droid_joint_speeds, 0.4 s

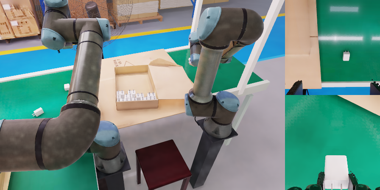R joints 66 -90 137 -158 -111 39, 423 -447 103, 16 -45 -88, 91 41 -4, 34. L joints 74 -126 112 -103 -82 -14, 373 377 417, 47 2 -88, -1 100 2, 88. Camera -547 330 906, 70 -24 -67, -32 -95 1

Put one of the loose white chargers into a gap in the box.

[0.08, 0.02, -0.43, 0.91, -0.14, 0.84, 1.00, 0.00, 0.00, 0.00, 0.00, 0.00, 0.00, 0.00]
